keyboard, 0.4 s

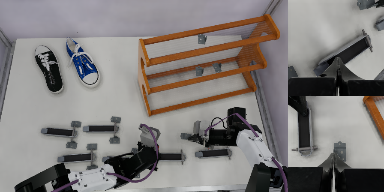R 212 936 250, -86 49 15, 12 -8 99, 2. L 94 970 196, 60 58 55, 80 -42 -43, 0. Camera 1003, 3 91 42, 100 -4 0

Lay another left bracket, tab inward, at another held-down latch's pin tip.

R> x2
